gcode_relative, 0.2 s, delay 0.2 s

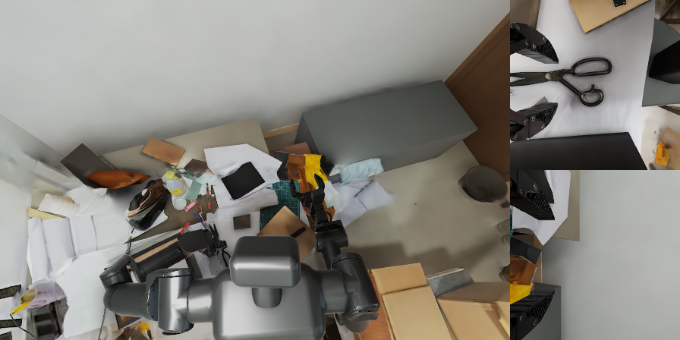R 490 -229 246, 96 15 -24, 16 -99 3, 105. L 199 216 69, 0 0 -100, -26 96 0, 66. Camera 28 21 1394, 41 -2 -91, -6 -100 -1

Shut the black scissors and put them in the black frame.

T2 G91 G1 X-1.1 Y-0.6 Z-3.3 A0.0 B-0.1 C-0.8 S64.8
